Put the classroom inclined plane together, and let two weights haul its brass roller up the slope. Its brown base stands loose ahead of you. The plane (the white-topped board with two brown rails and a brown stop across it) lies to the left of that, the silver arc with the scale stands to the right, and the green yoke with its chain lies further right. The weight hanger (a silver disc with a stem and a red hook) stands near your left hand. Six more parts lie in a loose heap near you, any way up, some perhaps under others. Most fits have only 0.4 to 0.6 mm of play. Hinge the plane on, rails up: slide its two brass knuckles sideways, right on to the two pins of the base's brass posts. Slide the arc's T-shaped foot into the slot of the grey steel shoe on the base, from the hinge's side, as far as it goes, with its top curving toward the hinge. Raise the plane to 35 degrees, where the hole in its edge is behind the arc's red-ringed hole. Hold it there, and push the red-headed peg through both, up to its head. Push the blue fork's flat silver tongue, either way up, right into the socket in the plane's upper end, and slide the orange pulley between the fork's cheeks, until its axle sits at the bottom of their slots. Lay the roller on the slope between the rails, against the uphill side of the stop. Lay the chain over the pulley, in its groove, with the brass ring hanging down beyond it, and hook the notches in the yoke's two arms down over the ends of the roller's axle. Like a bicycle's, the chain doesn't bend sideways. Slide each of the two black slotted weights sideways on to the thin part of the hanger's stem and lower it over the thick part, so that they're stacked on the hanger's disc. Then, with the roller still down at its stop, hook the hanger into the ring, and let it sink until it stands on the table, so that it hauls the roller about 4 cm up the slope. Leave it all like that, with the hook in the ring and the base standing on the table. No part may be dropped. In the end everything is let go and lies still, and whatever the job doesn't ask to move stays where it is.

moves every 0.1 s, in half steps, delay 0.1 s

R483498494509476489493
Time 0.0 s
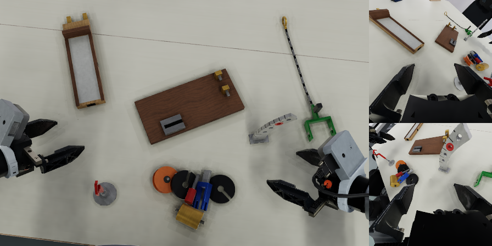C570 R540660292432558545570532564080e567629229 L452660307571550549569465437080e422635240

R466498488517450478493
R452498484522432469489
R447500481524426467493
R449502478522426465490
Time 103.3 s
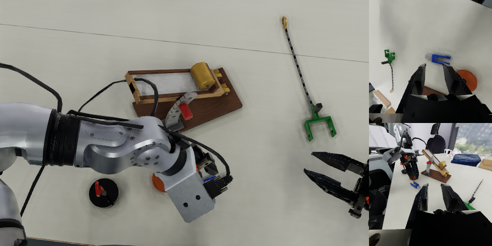C570 R545644290415518549550500587024e573609237 L510662288550587495422542454033e444610288

L506488497470432474500
L506488497472432473500e476556471
L504490498473430475500e482564466
L504486499473430475500
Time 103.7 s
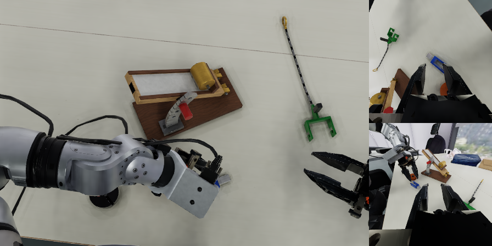C570 R545644290415518549550500587024e573609237 L510662287562578504456539419033e439619283

L500486500471432478500
L498490498469434480500
L496490499467434482500
L494492499468434484500
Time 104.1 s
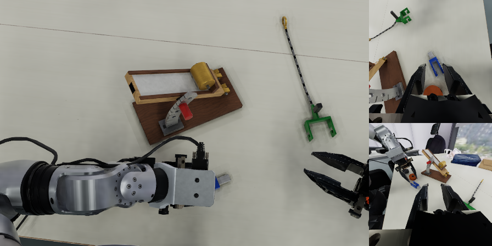C570 R545644290415518549550500587024e573609237 L510663286566573517499524403033e439632275

L492492499470444488500
L488496502477452491500
L492494499483466492500
L494496497489476493500e515518476
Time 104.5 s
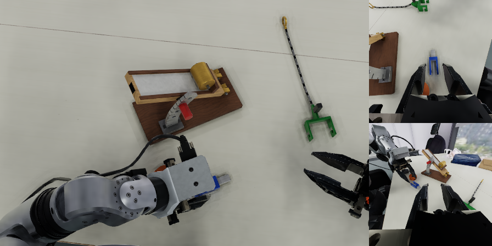C570 R545644290415518549550500587024e573609237 L509663286564572527534505406033e445643265

L498496496494488497500e501502494
L501498490494494497500
L505496489
L507494489
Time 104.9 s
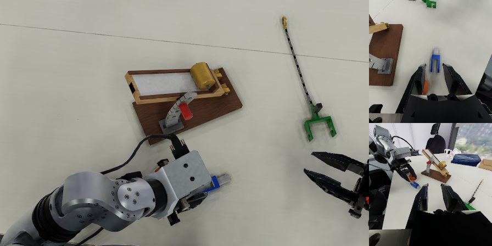C570 R545644290415518549550500587024e573609237 L507663286561573531543501410033e447645262

L505498489
L505498489
L505498489
L507496489
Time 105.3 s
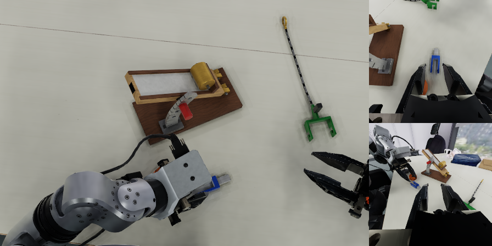C570 R545644290415518549550500587024e573609237 L507663286562573531544501410033e447646262

L505496491
L501498496e494496503
Le493496505
hold
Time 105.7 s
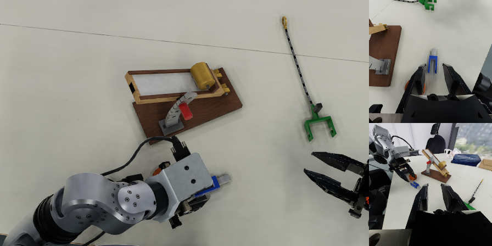C570 R545644290415518549550500587024e573609237 L508662285563572529542500409033e447646262

hold
hold
hold
hold
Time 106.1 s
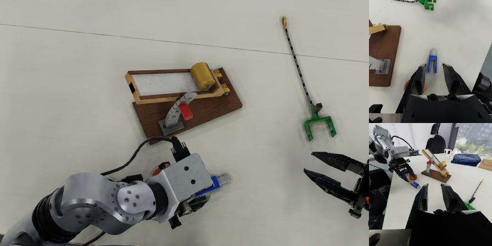C570 R545644290415518549550500587024e573609237 L508662285563572529542500409033e446645262

hold
hold
L503500506500510498500
L503502510499518496500
L508520513501514496500
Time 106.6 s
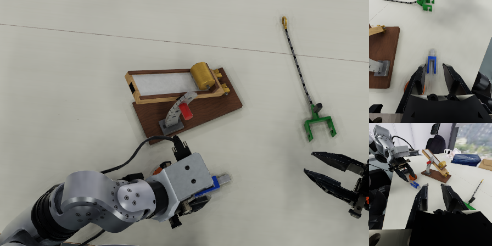C570 R545644290415518549550500587024e573609237 L508662285564572526539499408033e445644263

L518536512501504496500
L521542509
L515542510
L509528509
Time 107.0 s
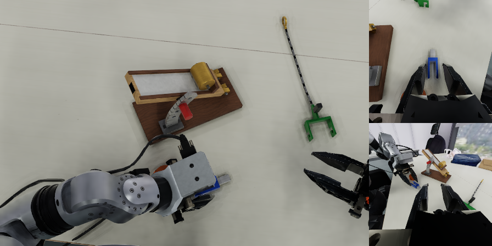C570 R545644290415518549550500587024e573609237 L511669286566571523535498406033e441641266

L505514507
L501504506
L499498504
L497498504502500500478
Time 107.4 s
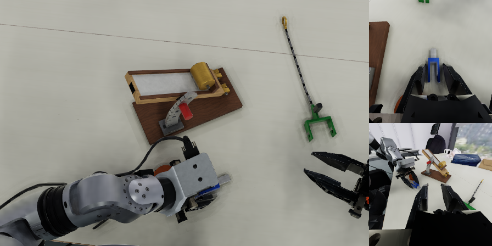C570 R545644290415518549550500587024e573609237 L512671287567571524535498406033e441642265

L496498502500500500478
L498498502500500500487
L499498504502498500490
L500498502502498500491
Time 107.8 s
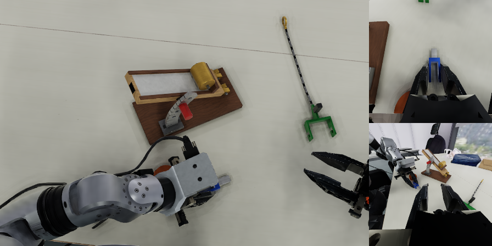C570 R545644290415518549550500587024e573609237 L512671287567571523535498406021e442642265

L500498502502498500491
L498464502
L498432502
L501438496
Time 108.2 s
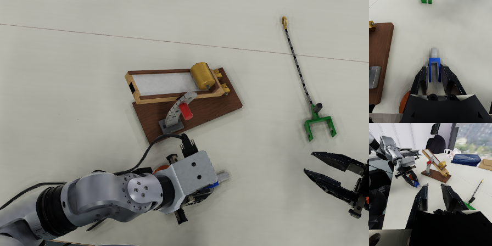C570 R545644290415518549550500587024e573609237 L511666288566571526537500407021e442642266

L499470494e508494515
L496496499e493492509
L501498496
L503500496
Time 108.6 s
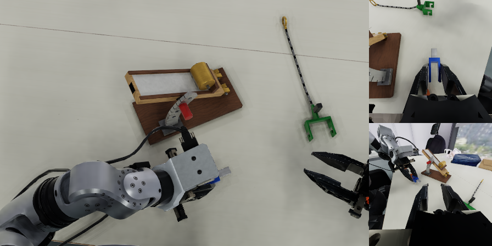C570 R545644290415518549550500587024e573609237 L511662288566571526536500407021e445641268

L503500496
hold
hold
hold
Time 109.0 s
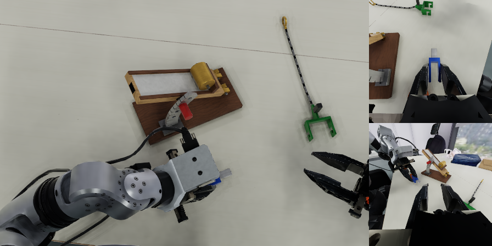C570 R545644290415518549550500587024e573609237 L511662288566571525536499407021e445641268

hold
hold
L470472514497500506490
L439444528494500515490
L414424535491500521490
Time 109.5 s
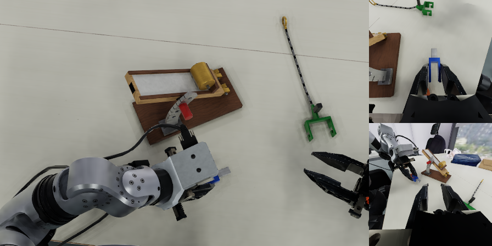C570 R545644290415518549550500587024e573609237 L509659289565572525536500407021e444639270

L409422530486502520490
L409422526482500520490
L419422527484498516490e409326512
L438440520483498512490
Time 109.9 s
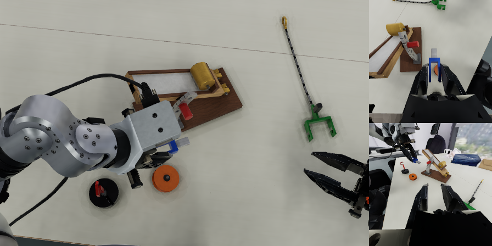C570 R545644290415518549550500587024e573609237 L492644297552582524537504407021e434620280

L457460512481500508490
L454466520487496512490
L451462528494494513490e493456495
L449468541494494519490e502454502
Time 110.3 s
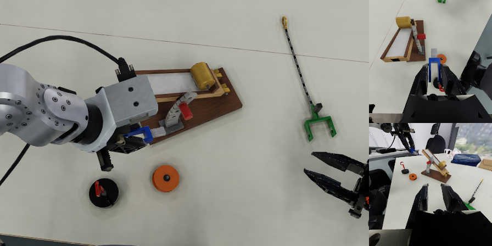C570 R545644290415518549550500587024e573609237 L485637298547587514534496406021e429604280

L448478549493492525490
L448486553489490528490
L444486554490490530490
L456496550491490525490
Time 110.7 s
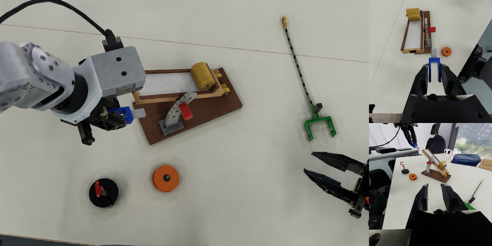C570 R545644290415518549550500587024e573609237 L478632304536593509535496406021e431596281

L468506546493490523490
L479510539492492517490
L483504539496492515490e525470507
L486500532499494510490
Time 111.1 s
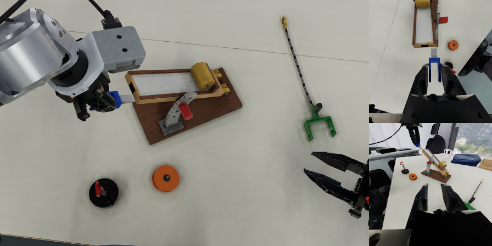C570 R545644290415518549550500587024e573609237 L474633310523597504537495407021e435589282

L491500521501494506490
L495500511
L497494508
L499492508
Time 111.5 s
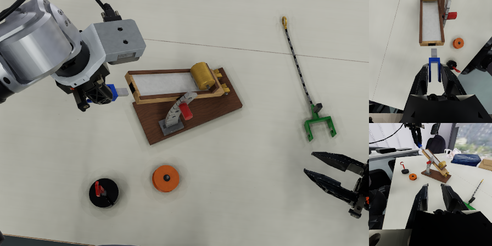C570 R545644290415518549550500587024e573609237 L472634313518598503539496408021e437587283

L499492508
L499492508
L499492508
L501494506
L500496502
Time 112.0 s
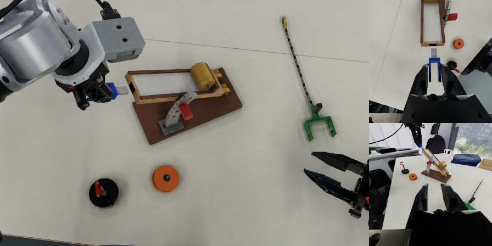C570 R545644290415518549550500587024e573609237 L472633313519598504540496408021e437587283

hold
hold
hold
hold
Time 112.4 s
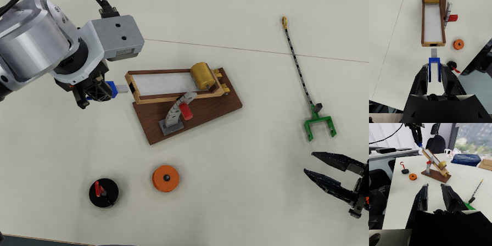C570 R545644290415518549550500587024e573609237 L472633314520598505540496409021e437587283

L502502502500500502508
L504504503502498502500
L507506505
L506506503
L506508501
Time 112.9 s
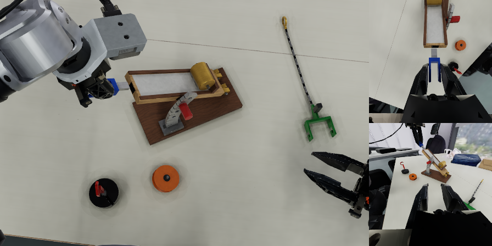C570 R545644290415518549550500587024e573609237 L473633315518598507541499409022e438587283

L506508499
L504508499496498499500e508490499
L504508499494498499500e508486499
L504508499498500500500
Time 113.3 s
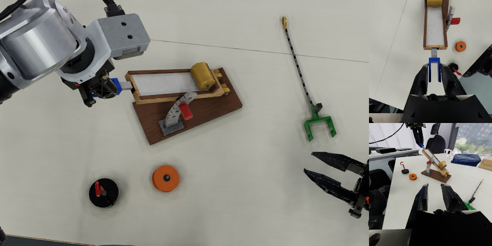C570 R545644290415518549550500587024e573609237 L474633315519598507541499409022e439587284

L502510500502504504500
L504506499502504504500
L506506497
L508508499496500499500
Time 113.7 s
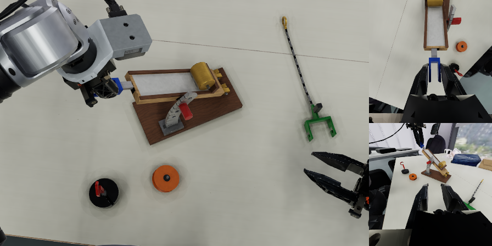C570 R545644290415518549550500587024e573609237 L474634315517598508541500409022e439586283

L510510499491496495500
L512512500491498495500
L500500500500500500500
L500500500500500500500
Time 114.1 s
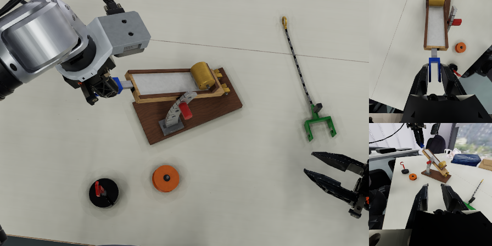C570 R545644290415518549550500587024e573609237 L474634316518598506544498410022e440586284

hold
hold
hold
hold
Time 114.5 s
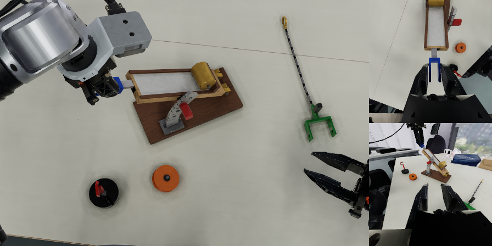C570 R545644290415518549550500587024e573609237 L474634316518598507543498410022e440586284

L499502494498504502490
L497502490499508504490
L493500489499506504490
L489496493
L492496499
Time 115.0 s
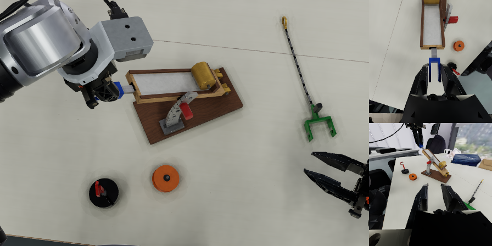C570 R545644290415518549550500587024e573609237 L474634314518598504541497409021e440585283

L496500502
L501502504
L501504506e504488498
L501504506e503488496
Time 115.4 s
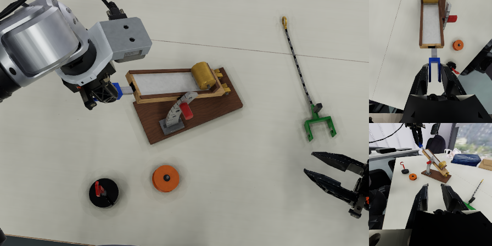C570 R545644290415518549550500587024e573609237 L474633314517598505540497409021e439585283

L500504502
L500506500
hold
hold
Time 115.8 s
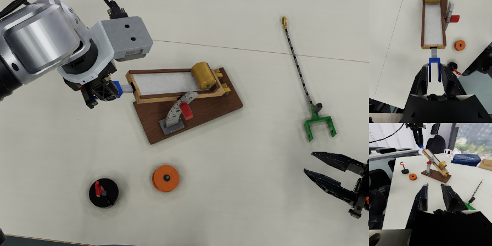C570 R545644290415518549550500587024e573609237 L474634314517599505540498409021e440583283

hold
hold
L500500502504502499508
L502502504508504501500
L504502501506504499500
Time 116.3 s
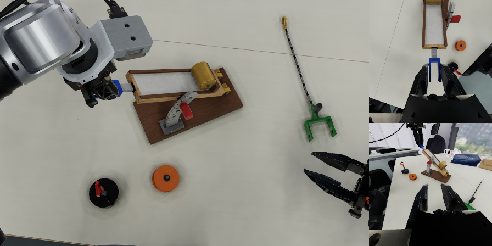C570 R545644290415518549550500587024e573609237 L474634315516598506540499409021e440583283

L506504499
L506504497496498499500
L506504499492494497500
L506506501494496497500
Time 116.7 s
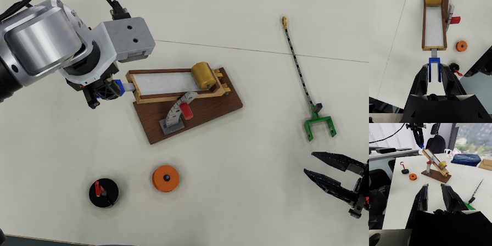C570 R545644290415518549550500587024e573609237 L475634315517598507540500408022e440584283

L504508501
L506508503502502500500e506494499
L508508503506504503500e508492499
L508508503504504503500
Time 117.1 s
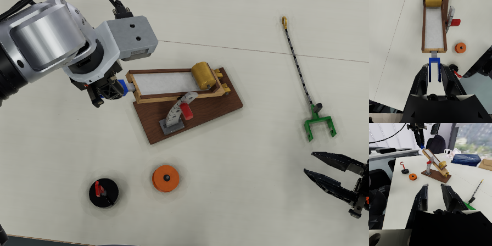C570 R545644290415518549550500587024e573609237 L476635316517598507540499409022e441584284

L510510503
L510506503496498499500
L508506503491494495500
L506508503494494497500
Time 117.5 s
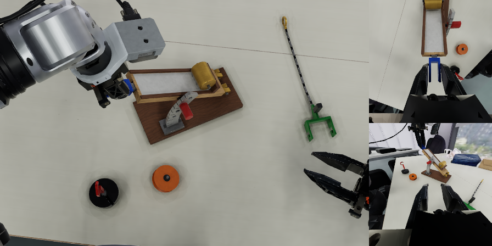C570 R545644290415518549550500587024e573609237 L477636316516598507540500408022e443583284

L506508501
L506506501500500500500
L506504501502502500500
L504504501
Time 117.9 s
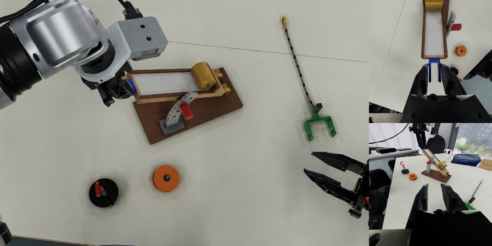C570 R545644290415518549550500587024e573609237 L478637317517598506541499409022e444584285

L502502500
L504502499
L504502499
L504504499
hold
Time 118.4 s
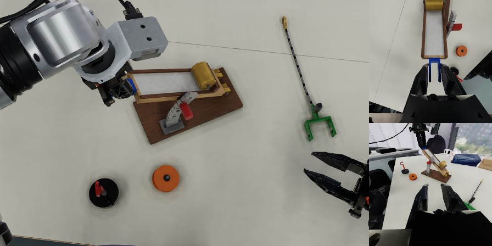C570 R545644290415518549550500587024e573609237 L478637317517598507541499409022e444584285

L500500500
hold
hold
hold
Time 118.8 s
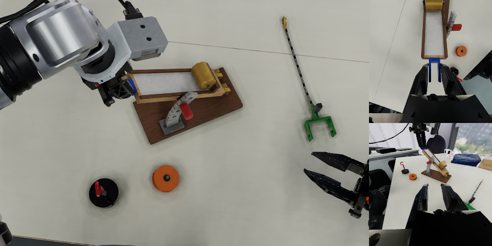C570 R545644290415518549550500587024e573609237 L478637317517598506541499409022e444584285

hold
R460514499495492489507 L500500500500500500515
R417528499491482475507 L500500500500500500515
R384540493486470468510 L496502499498498502510
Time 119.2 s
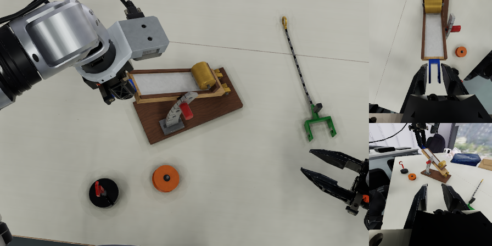C570 R540645291414523546547498588031e573608238 L479637317518598507540499408035e444584285

R380548489483470464507 L496502499
R382550489483470464511 L489472495500498500500
R379550487483470464508 L483442492501498496500
R382548489483470464511 L457446481513500474500
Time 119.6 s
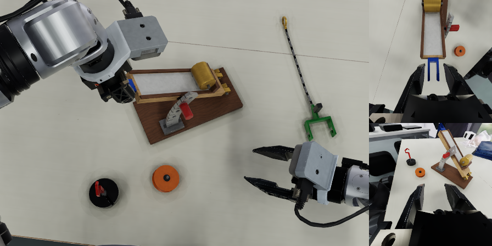C570 R522651291414541530532498595042e573608242 L478634316519598506541498409036e441584283

R386548488485472462508 L434470470520500455500
R402544488485476466511 L428494457528504438500
R420538488488480469507 L447502450532512435500
R445528493491486477500 L450510454536514433500
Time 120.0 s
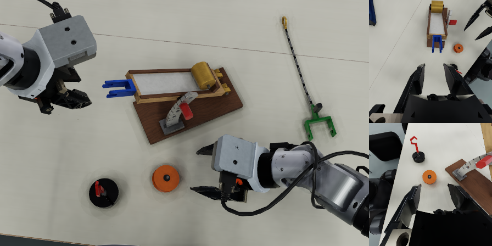C570 R500659290422561511515502599057e568614255 L462631310548585521546496411036e422586265

R459520493494488485500e471524538 L450516456538514433500
R475510497497494490500e482518520 L442530457538514435500
R482500504501496494500 L438536458538512433500
R493496505 L435538466533506441500
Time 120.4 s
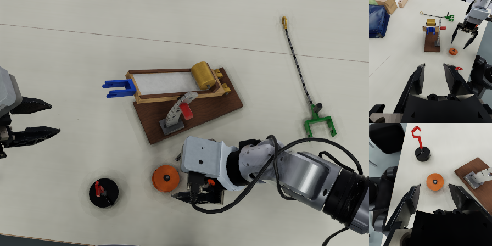C570 R496662288426567505511505599057e564617261 L453635303575559530540496408036e415590249

R491492505506496501500 L436532470530498448500
R493492505506498501500 L445520481524494465500
R493490505504498501500 L450514490519492475500
R492492503 L462504499515492488500
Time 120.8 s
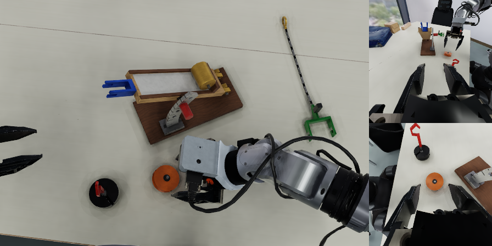C570 R495662289427568504511505599057e563617261 L446642297590530532535495406036e415597258

R492492503 L477496507513494492500
R492492503 L492482515514498496500
R494494501 L495490509508498499500
R496496501 L495496505
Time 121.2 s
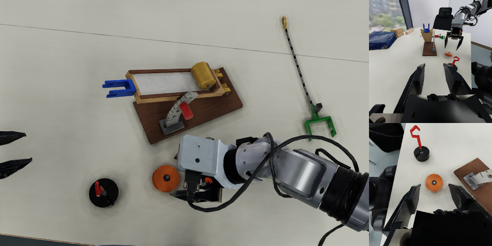C570 R495662289427568505510504599057e563617262 L443643297591523534536499407036e415602257

L492502499
L492504499
L492502499
L494502499
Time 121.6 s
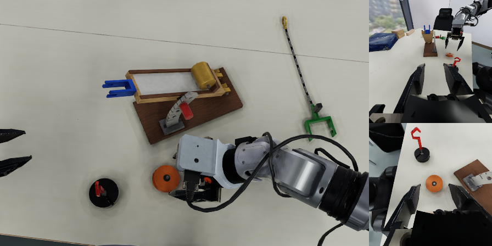C570 R494661289426568505510504599057e563617262 L443642297591523535536499407036e415602257

hold
hold
hold
hold
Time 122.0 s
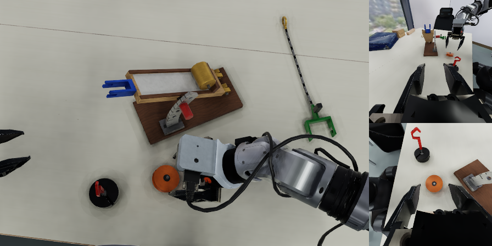C570 R494661289426568505510504599057e563618262 L442643297590523536537499407036e415602257

R488520502502500502500
R476540503502498504500
R474550503
R486550504
R494532503
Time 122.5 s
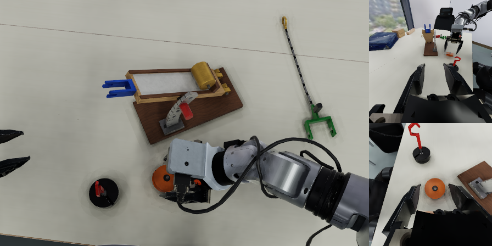C570 R490666289425566504508503600057e560622263 L442643297590523536537499407036e415602257

R500520498
R504510498
R503504496
R501504496498500500477
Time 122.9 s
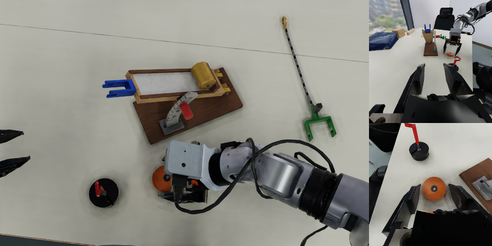C570 R490669290425566505508502600057e559623264 L442643297590523536537499407036e415602257

R501504496498500500477
R501504496500500498486
R501504496498500498491
R501504496498500498491
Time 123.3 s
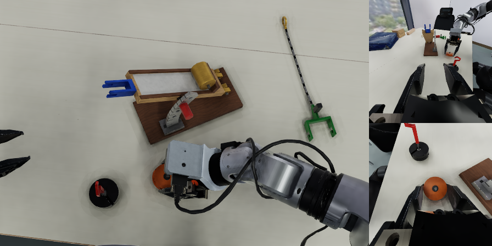C570 R490669290425566505509502600044e559623264 L442643297590523536537499407036e415602257

R503504496498500500491
R504470498
R502436498
R498440498
